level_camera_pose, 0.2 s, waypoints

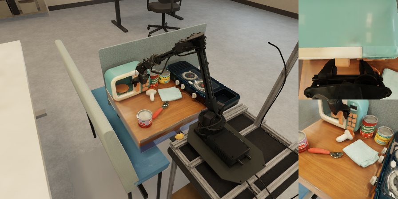R -52 573 787, -23 90 37, 85 0 52, 44. Camera 664, 0 66 75, 100 0 0
R487643447477590537585500552044

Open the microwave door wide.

hold
